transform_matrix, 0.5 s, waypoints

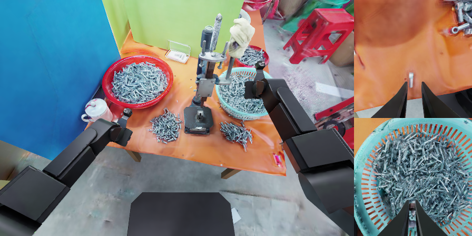R 661 -289 133, 57 1 -82, 0 -100 -1, 9. L 484 243 38, 24 -11 -96, -41 -91 0, 20. Base. Camera 217 24 674, 50 0 -87, 0 -100 0
right matrix: 0.823 -0.001 0.568 0.661 -0.006 -1.000 0.006 -0.289 0.568 -0.008 -0.823 0.133; gripper: 0.009
left matrix: 0.879 -0.412 0.241 0.484 -0.398 -0.911 -0.108 0.243 0.264 -0.001 -0.965 0.038; gripper: 0.020
base: 0.000 0.000 0.000

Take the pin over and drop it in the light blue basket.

right matrix: 0.826 -0.002 0.564 0.676 -0.003 -1.000 0.001 -0.291 0.564 -0.002 -0.826 0.104; gripper: 0.000
left matrix: 0.879 -0.413 0.239 0.485 -0.399 -0.911 -0.106 0.243 0.261 -0.002 -0.965 0.035; gripper: 0.021
